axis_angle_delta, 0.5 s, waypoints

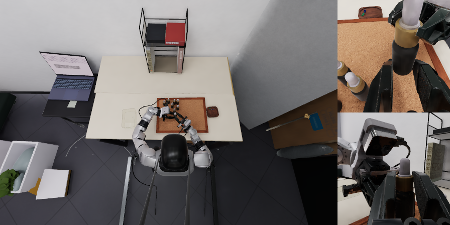R 298 -11 150, 63 68 37, 73 -69 3, 19. L 302 -1 105, -7 -92 -38, -100 8 1, 21. Camera -28 23 1045, 36 2 -93, 1 -100 -1

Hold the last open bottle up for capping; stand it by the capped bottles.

right position: -0.2 0.3 0.2; rotation: -0.02 0.00 -1.00 12.5; gripper: 0.0
left position: 0.0 0.0 0.1; rotation: -0.38 -0.90 -0.21 0.2; gripper: 0.0
